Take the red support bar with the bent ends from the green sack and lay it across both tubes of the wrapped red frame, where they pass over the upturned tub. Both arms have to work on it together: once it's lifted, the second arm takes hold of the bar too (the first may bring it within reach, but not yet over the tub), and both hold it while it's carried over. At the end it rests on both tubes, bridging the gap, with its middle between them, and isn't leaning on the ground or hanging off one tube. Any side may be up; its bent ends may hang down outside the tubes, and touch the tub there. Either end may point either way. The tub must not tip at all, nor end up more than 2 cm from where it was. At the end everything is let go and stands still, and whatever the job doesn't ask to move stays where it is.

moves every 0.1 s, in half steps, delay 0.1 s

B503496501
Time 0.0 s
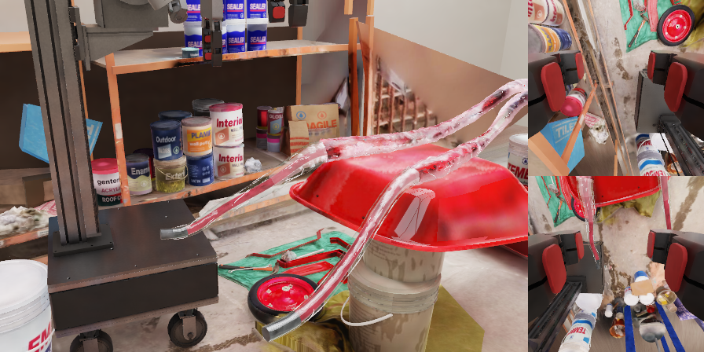C520 R516524596501600503538503407106e497456543 L447576794499600502533502406106e406512816 E500560

L499496504 B507493502
L499496504 B510489502
B513487502
B514485502
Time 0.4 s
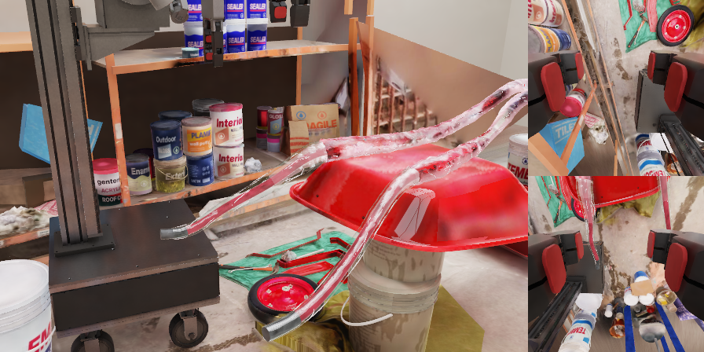C520 R518524596500600503538503407106e499456542 L448576794499600501533502406106e408512816 E500560

B514485502
B514485502
B514485502
B514485503
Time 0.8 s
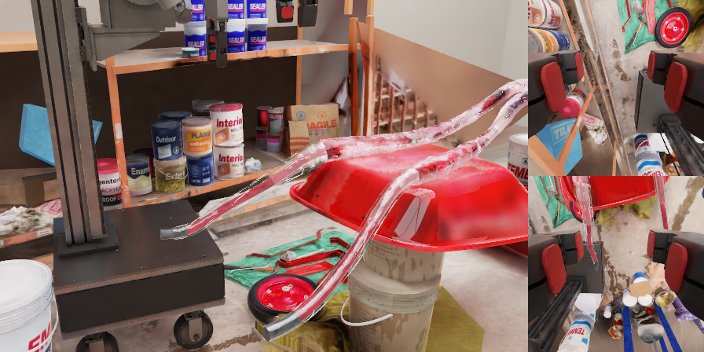C520 R522524594500600503538503408106e503456541 L452576792499600502533502406106e412512814 E500560

B514485503
B514485503
B514485503
B514485503
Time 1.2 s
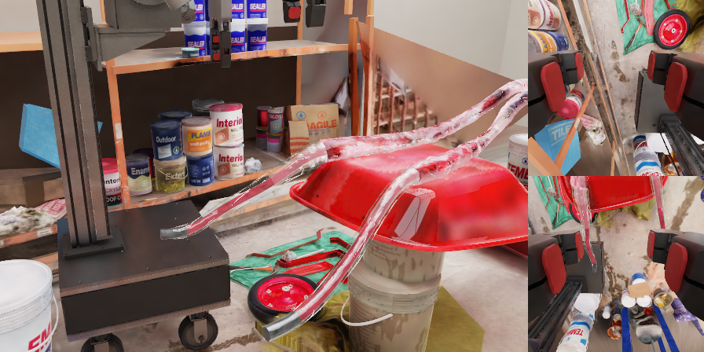C520 R527524593500600503538503408106e508456539 L456576790499600502534502406106e415512812 E500560

B514485502
B514485502
B514485502
B514485503
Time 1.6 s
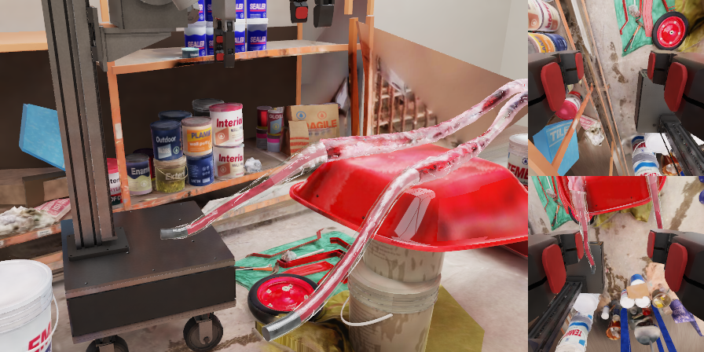C520 R532524591500600503539503408106e513456538 L460576788499600502534502406106e419512810 E500560

B514485503
B513485503
B513485503
B513485502
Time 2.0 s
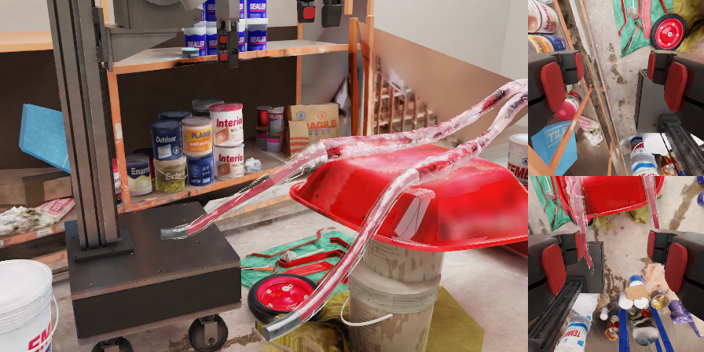C520 R537524590500600503539503408106e518456536 L464576787499600502535502406106e423512808 E500560

B514484502
B514484502
B514484503
B514485503
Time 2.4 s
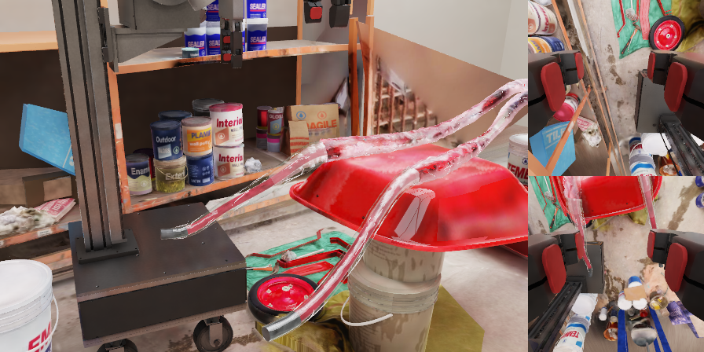C520 R541524588500600503540503408106e523456535 L468576785499600502535502406106e427512806 E500560

B514485503
B514485503
B514485502
B514485502
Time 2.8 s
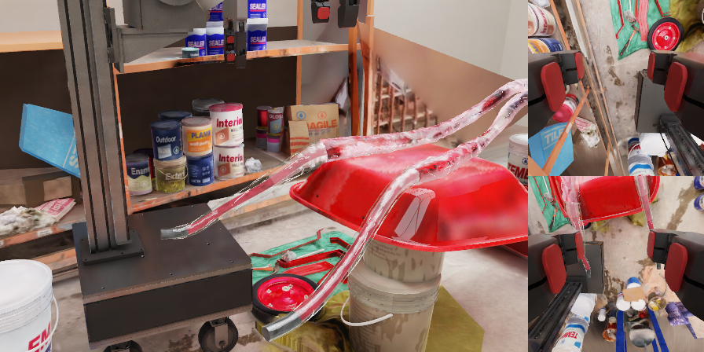C520 R546524587500600503540503408106e528456533 L471576783499600502535502406106e430512804 E500560

B514485502
B514485503
B514485503
B514485503
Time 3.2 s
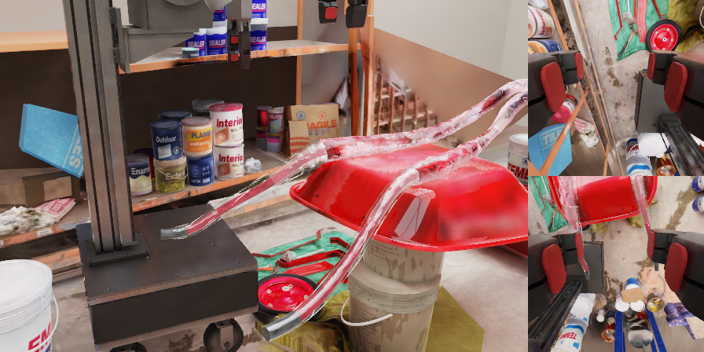C520 R551524585500600503540503409106e533456532 L475576781499600502536502407106e434512802 E500560

B514485503
B514485503
B514485502
B514485502
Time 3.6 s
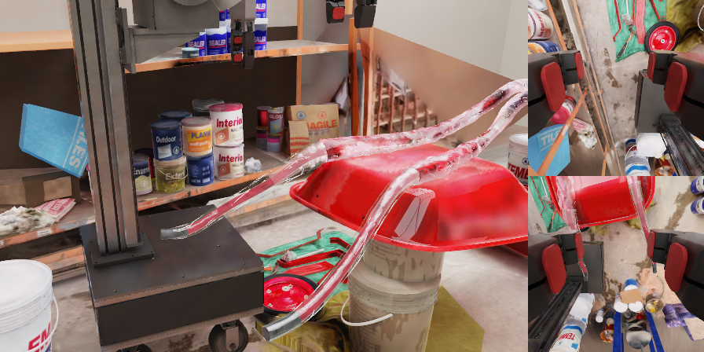C520 R556524584500600503541503409106e538456530 L479576780499600501536502407106e438512801 E500560

B514485502
B513485503
B513485503
B513485503
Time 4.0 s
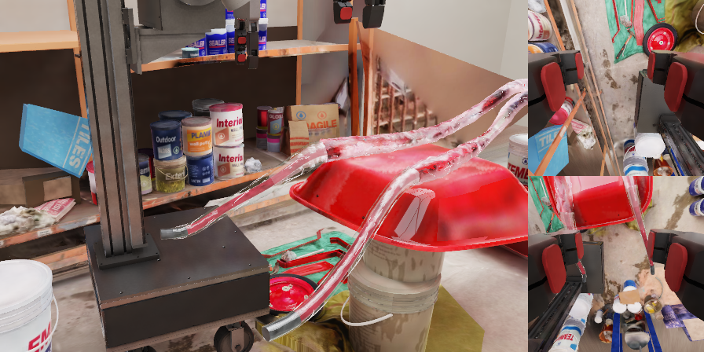C520 R560524583500600503541503409106e543456529 L483576778499600501537502407106e442512799 E500560

B514485502
B511488502
B507491501
B504495501
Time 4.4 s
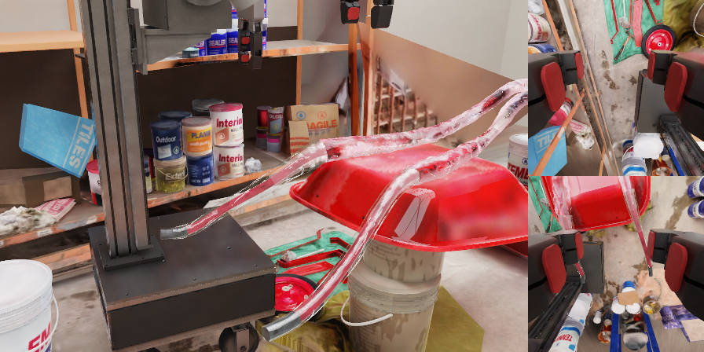C520 R565524582500600503542503409106e548456528 L487576777499600501537502407106e445512797 E500560

hold
hold
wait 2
R504502506e501502503
R513512525503504499500e507506510
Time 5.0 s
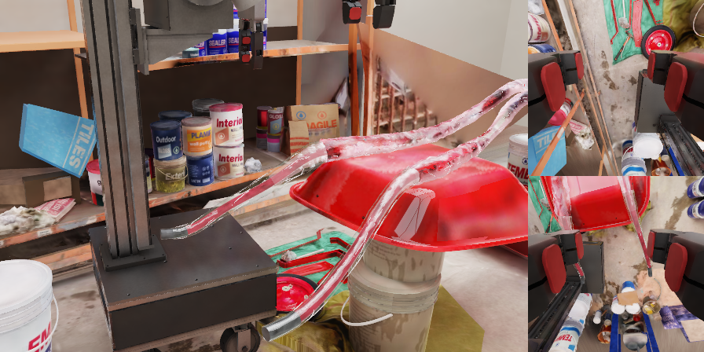C520 R565524581500600503542503409106e549456528 L487576776499600501537502407106e446512797 E500560

R524526550507510499500e514516517
R537540573509516500500e521524527
R550554594512518499500e526532535
R559568614514520498500e528542541
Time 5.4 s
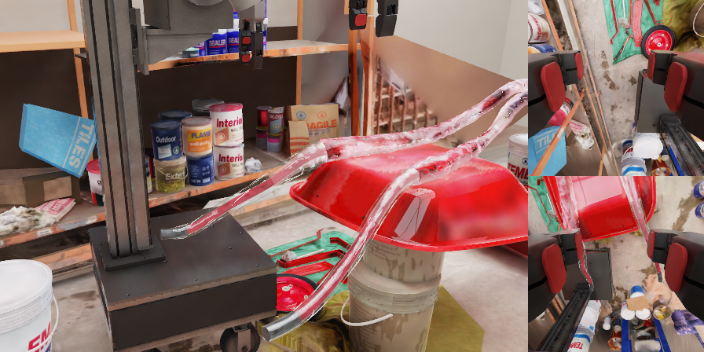C520 R573532597502599510532509406106e553462533 L487576776499600501537502407106e446512797 E500560

R569580627517522497500e531552549
R574590640519524496500e531562553
R576600650519524496500e527572558
R575610656521524496500e523582561
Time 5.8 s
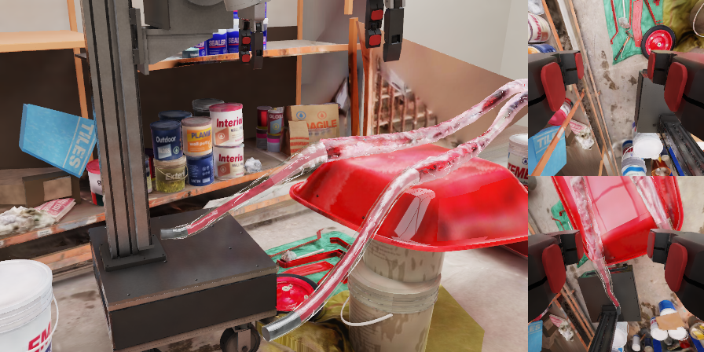C520 R587548622507598521518519403106e558472542 L487576776499600502537502407106e446512797 E500560

R568614662525522493500e518592558
R557616663527520494500e511602555
R545612664528518495500e502606555
R526608664530516496500e492610553
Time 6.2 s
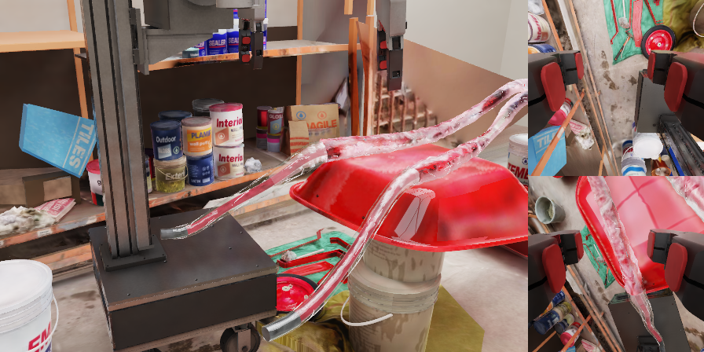C520 R601572657515592537503537407106e561492555 L487576776499600502537502407106e446512797 E500560

R505602662530512496500e481612548
R485592657532510497500e472612544
R466578651534508498500e461610538
R446562642535504500500e454604534
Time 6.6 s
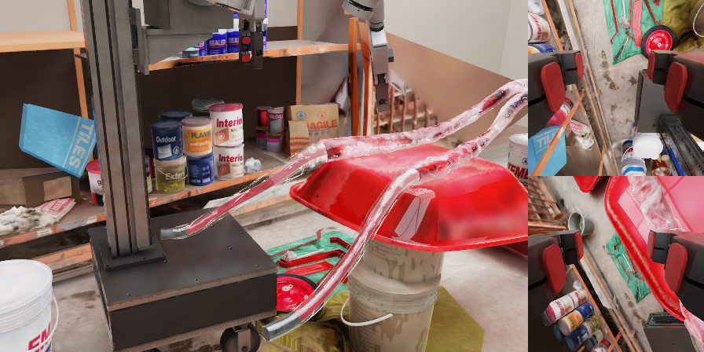C520 R602593691522580555496558418106e557515565 L487576776499600502537502407106e446512797 E500560

R428546632534502502500e448596529
R419532619531500503500e444586528
R412518605531498505500e442578522
R409506591528498506500e443568516
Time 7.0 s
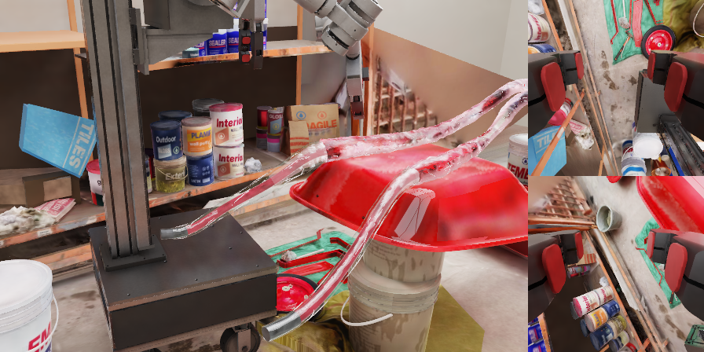C520 R586602718522565573494576435106e546535571 L487576776499600502537502407106e446512797 E500560

R413498577526498505500e446556513
R422492562522498505500e452546509
R433490547517498505500e460534506
R450490533514498504500e472524505
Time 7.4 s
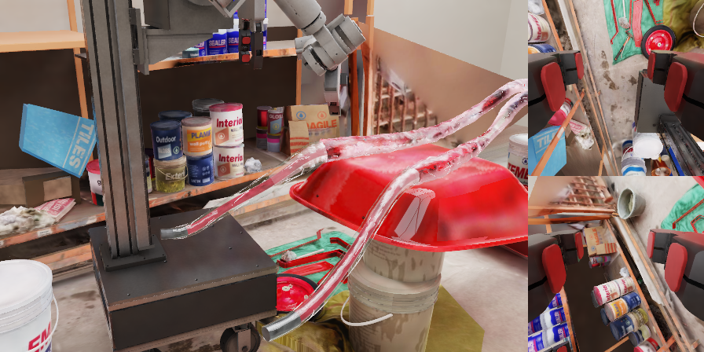C520 R569602734519551584491586449106e536547574 L487576776499600502537502407106e446512797 E500560

R472492518508498501500e484514502
R490498507e493504501
hold
hold
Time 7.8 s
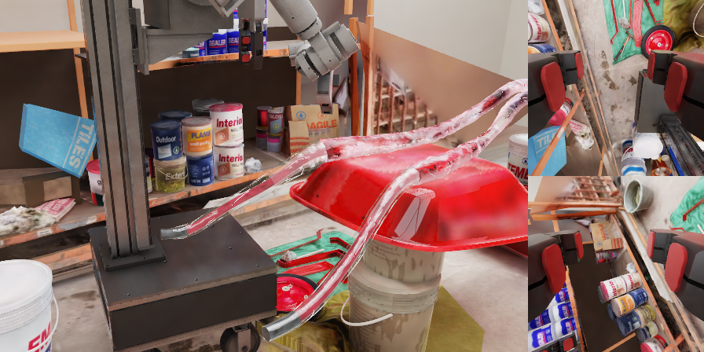C520 R564601737517548586490588453106e532550574 L487576776499600502537502407106e446512797 E500560

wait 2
L505502498e501500498
L517508497499494497500e501504498
L533520495495484496500e500512496
L548530495494478493500e501518494
L562540499495472491500e501522492
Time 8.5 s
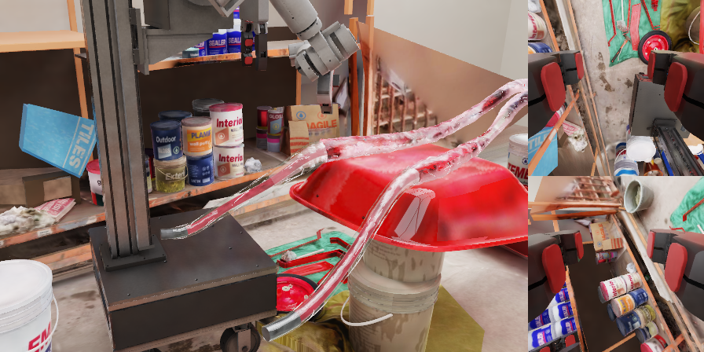C520 R564601737517548586490588453106e532550574 L492579776501600500544499410106e446514796 E500560

L576550507496468489500e502528490
L586560518497464488500e501532487
L592570534499460487500e499534487
L595578551504458486500e500538485
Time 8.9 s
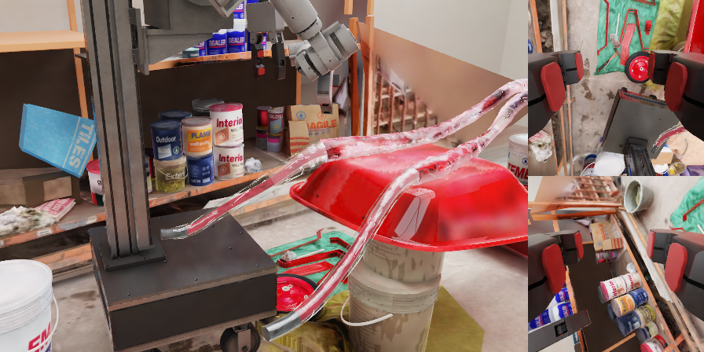C520 R564601737517548586490588453106e532550574 L509590778510599498565492424106e446521794 E500560

L594586570508456486500e499540482
L586592588511458485500e494546480
L576596606516462483500e489550480
L565598619521466483500e488550477
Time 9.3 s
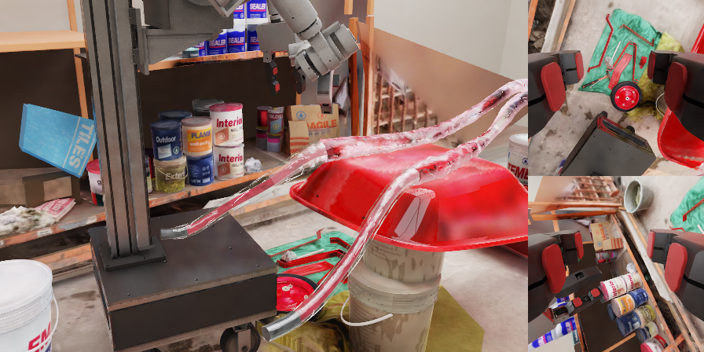C520 R564601737517548586490588453106e532550574 L529609795520597510584488447106e445530790 E500559

L553594626524470485500e487550475
L540590627528476486500e487548475
L532584619532484486500e482548472
L524578609532492486500e480548471
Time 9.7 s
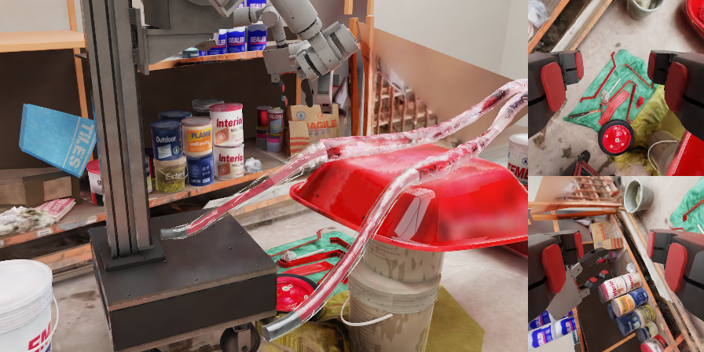C520 R564601737517548586490588453106e532550574 L539629822527591533592486463106e442540785 E500559

L521574590531502490500e478548471
L518570567530508491500e479544469
L518570539527516492500e476542470
L517572512523522497500e476538470
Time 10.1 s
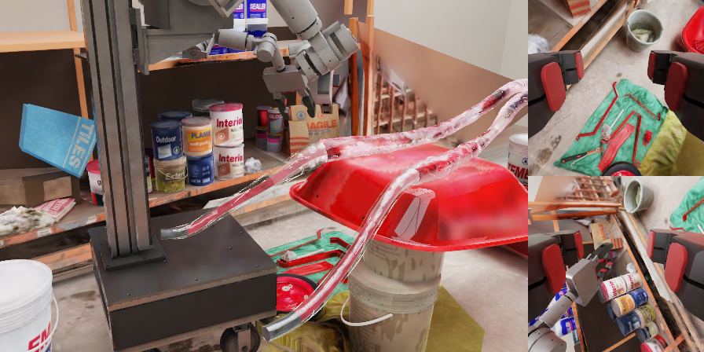C520 R564601737517547586490588453106e532550574 L544645839535578551590487458106e437550778 E500559

L515576487520526500500e479536469
L512580464517530501500e476534470
L503586444512532503500e475530473
L498586431506530505500e476526474
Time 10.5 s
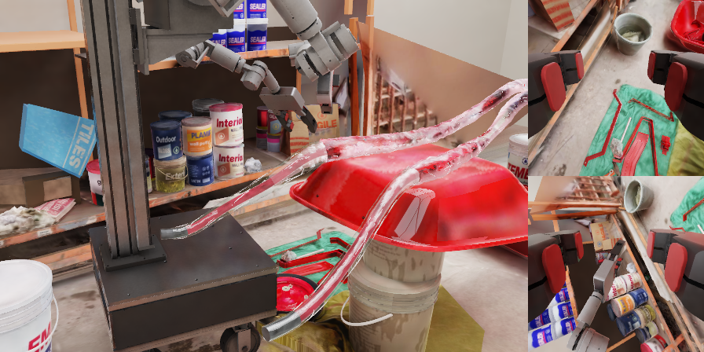C520 R564601737517547586490588453106e532550574 L546662835546571554580494440106e432558772 E500559

L490584423503528508500e480522476
L487578422501528507500e480518480
L482570426499524506500e481516483
L480558436499520506500e486512487
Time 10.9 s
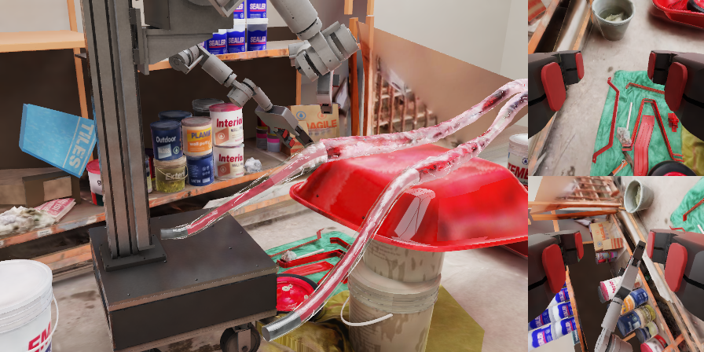C520 R564601737517547586490588453106e532550574 L544680819552572545566499425106e428562768 E500559

L484542451498514505500e489508491
L491524472498508504500e494504493
L496510489e499502497
hold
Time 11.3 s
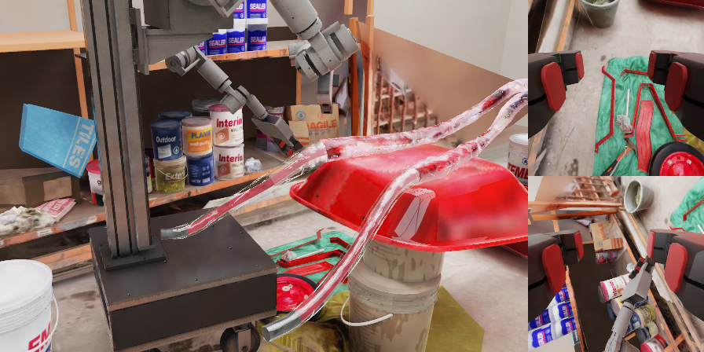C520 R564601737517547586490588453106e532550574 L540688810554575539559500419106e425564765 E500559

hold
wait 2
L500510500
L502522501
L503526499
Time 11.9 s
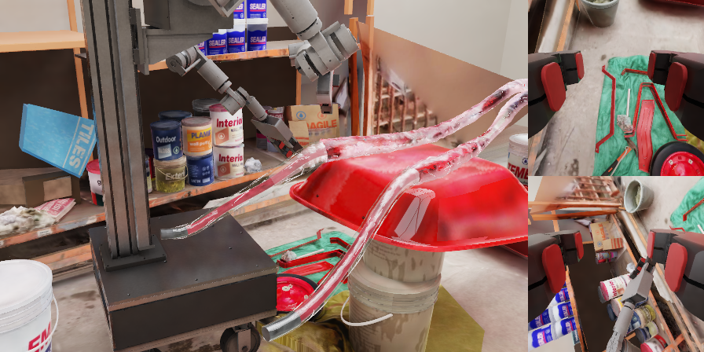C520 R564601737517547586490588453106e532550574 L540690810553575539559500419106e427564764 E500559

L505526498
L505526498
L505524498
L505524498
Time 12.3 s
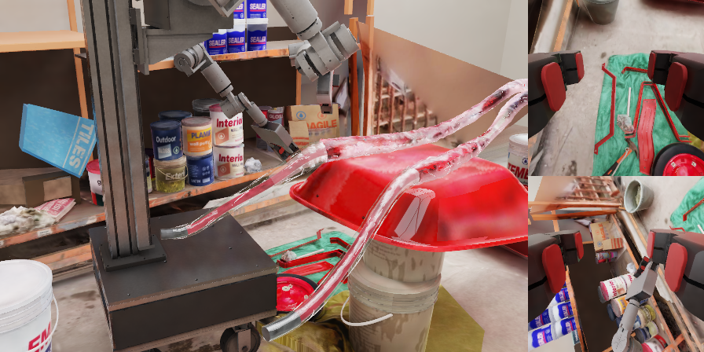C520 R564601737517547586490588453106e532550574 L540696811553575539559500419106e434563761 E500559

L507522499
L509522500
L502530501
L500532500
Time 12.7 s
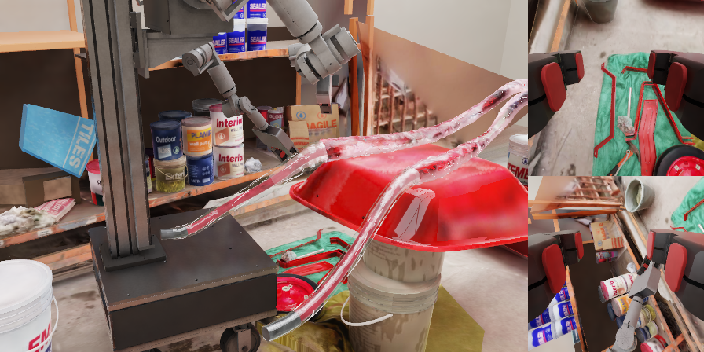C520 R563602738517547587491588454106e533553574 L541702811554575539559501419106e442563760 E500559

R498496499 L500530500
R500492500 L502530501e509526500
R500490500 L501530503
R498488499 L502530501
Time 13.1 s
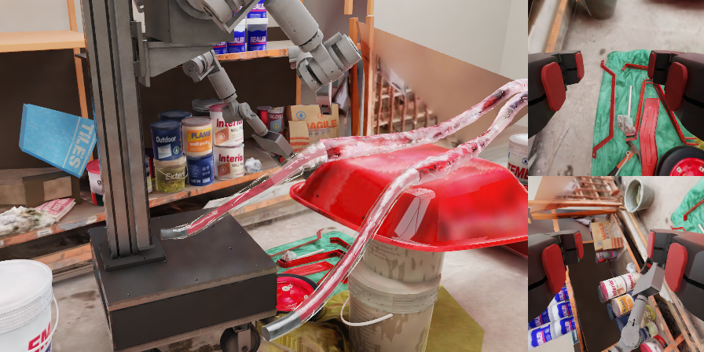C520 R563602738517547587491588454106e534557574 L541708811553575539559500419106e442568760 E500559

R498488499 L502528501
R500490500 L501528503
R500488500 L502530501
R500488500 L502530501
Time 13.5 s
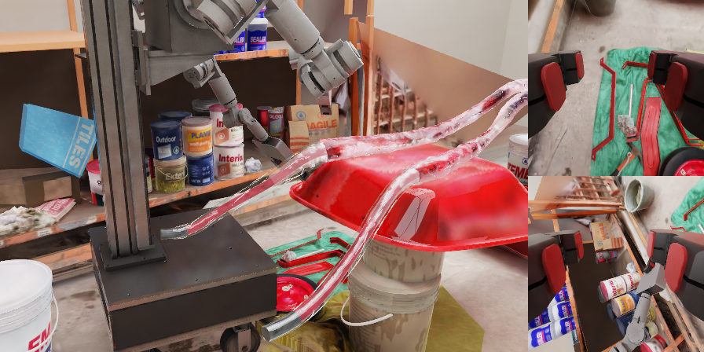C520 R563602738517547587491588454106e536561575 L541713811553575539559500419106e443574760 E500559

R500488500 L501530503
R499488497 L502530501
R498488499 L500530500
R500490500 L502530501
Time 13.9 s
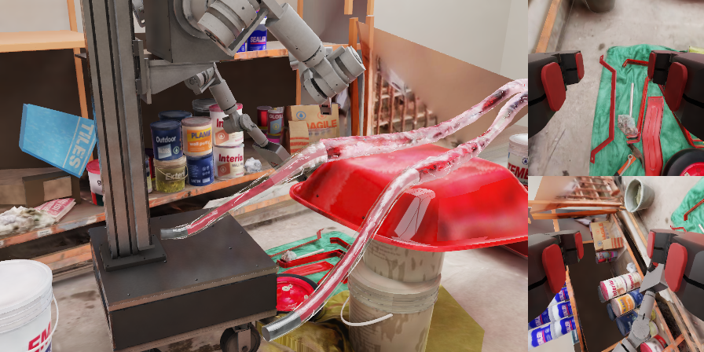C520 R563602738517547587491588454106e538565575 L541719811553575539559500419106e443580760 E500559

R501488498 L502528501
R498488499 L501528503
R500488500 L502530501
R500488500 L502530501
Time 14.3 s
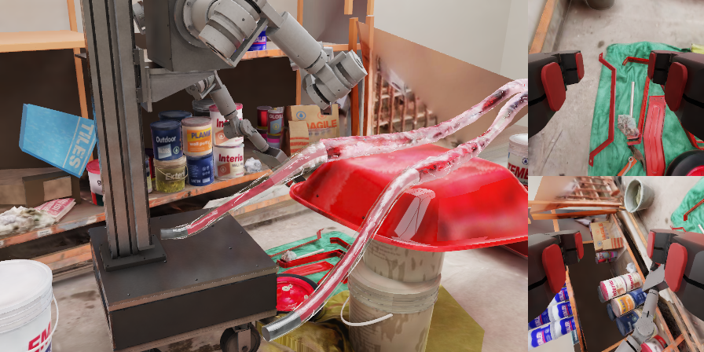C520 R564602738517547587491588454106e540569576 L542725811554575539559500419106e443586760 E500559

R500488500 L500530500
R498488499 L500530500
R498488499 L502530501
R500488500 L502530501
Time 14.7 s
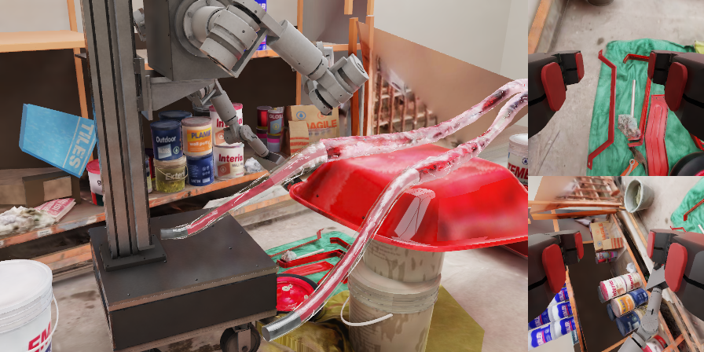C520 R564602738517547587491588454106e542572577 L542731811554575539559500419106e443592760 E500559

R500488500 L501530503
R498488499 L502530501
R498488499 L500530500
R500488500 L499528502
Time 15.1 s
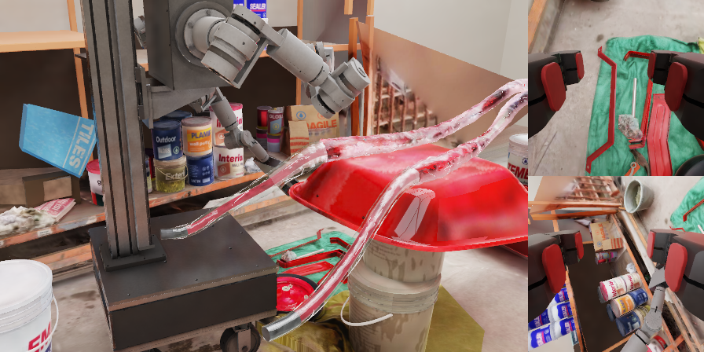C520 R564603738517547586491588454106e543575578 L542737812554575539559500419106e444598760 E500559

R500488500 L502530501
R498488499 L502530501
R498488499 L501530503
R500488500 L502530501
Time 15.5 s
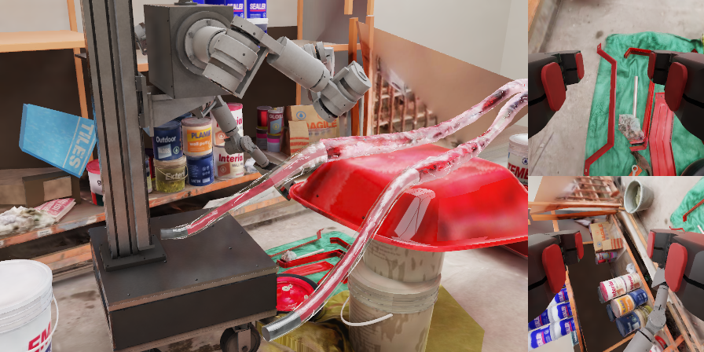C520 R564603737517547586491588454106e545578579 L542743812554575539559500419106e444604760 E500559

R500488500 L502528501
R498488499 L500528500
R498488499 L500530500
R500488500 L502530501
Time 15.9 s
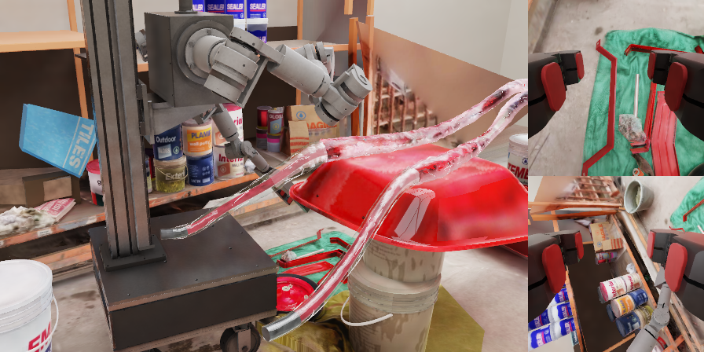C520 R564603737517547586491588454106e546581580 L542749812554575539559500419106e444610760 E500559

R500488500 L502530501
R498490499 L502530501
R498488499 L502530501
R500488500 L502530501
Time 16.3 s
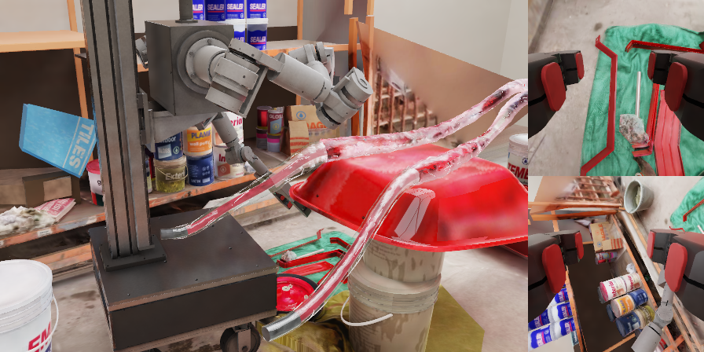C520 R564603737517547586491588454106e547583582 L542755812554575539559500419106e444616760 E500559

R500488500 L500530500
R498488499 L500530500
R498488499 L500530500
R500488500 L499530502
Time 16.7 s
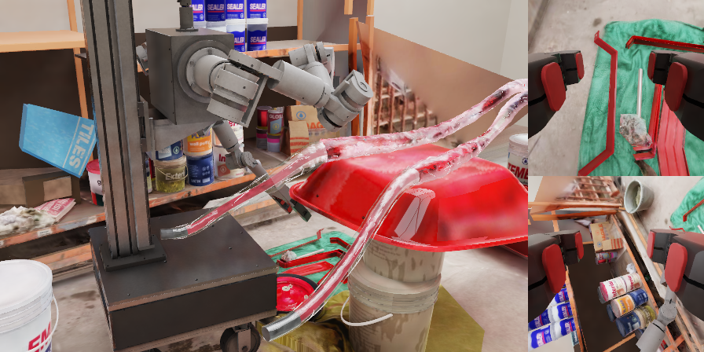C520 R564603737517547586491588454106e548586583 L543761812554575539559500419106e444622760 E500559

R500488500 L502530501
R498488499 L503530499
R498490499 L501530503
R500488500 L502530501
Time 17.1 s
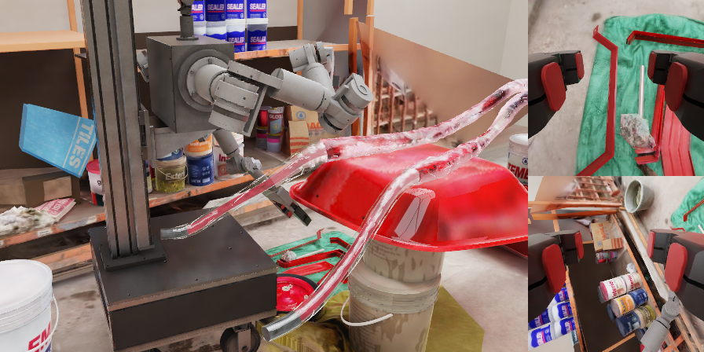C520 R564602738517547587491588454106e549588584 L543767812554575539559500419106e444628760 E500559

R500486500 L502528501
R498486499 L501528503501498498500
R498488499 L502530501
R500490500 L500532500
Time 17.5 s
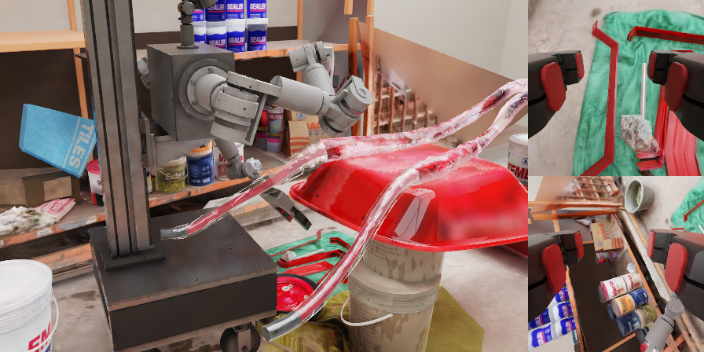C520 R564602738517547587491588454106e550590586 L543772813554574540559500419106e445634760 E500559

R500488500 L500530500
R498486499 L500530500
R498486499 L502530501
R499488502 L502530501
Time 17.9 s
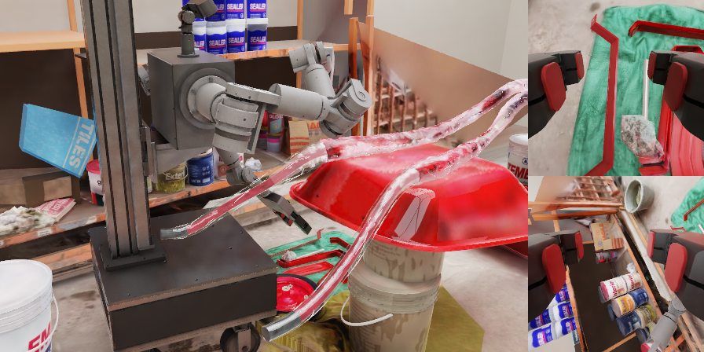C520 R564602738517547587490588454106e550592587 L544778813554574540559500419106e445640760 E500559

R497490501 L502528501
R498488499 L500518500
R500488500 L500516500
R500486500 L502518501
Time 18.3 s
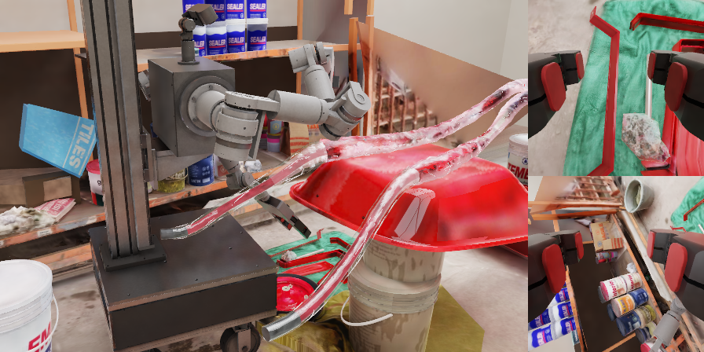C520 R564602738517547587490588454106e550593588 L543783813554574540559500420106e445645760 E500559

R498490499 L500522500
R500492500 L500520500
R500492500 L500518500
R500492500 L503514499
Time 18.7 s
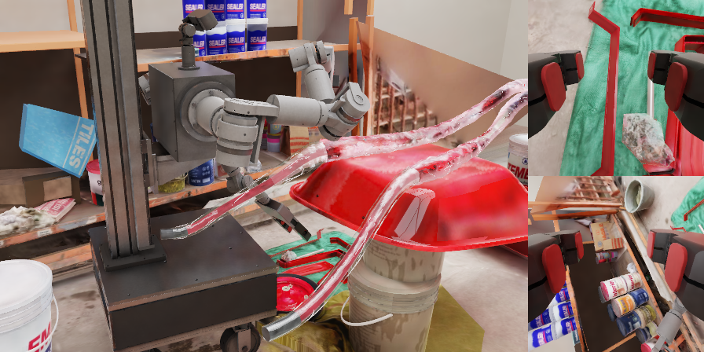C520 R564602738517547587490588454106e550594589 L543787813554574540559500420106e445648760 E500559

R498492499 L502514501
R498492499 L502512501
R500494500 L500512500
R500494500 L500510500
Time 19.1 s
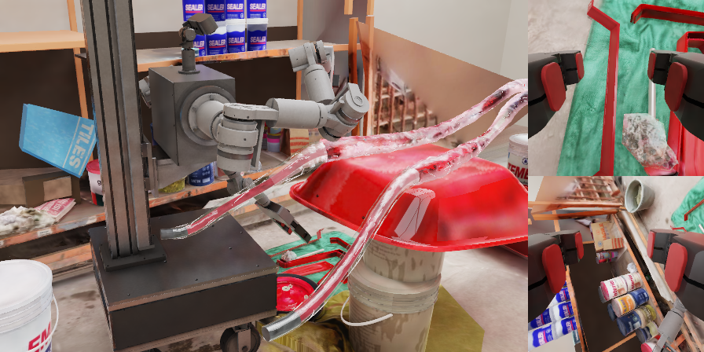C520 R564601738517547587490588454106e550594590 L544790813554574540559500419106e445651760 E500559

R500494500 L500510500
R500494500 L499508502
R500496500 L500508500
L502508501e490514502
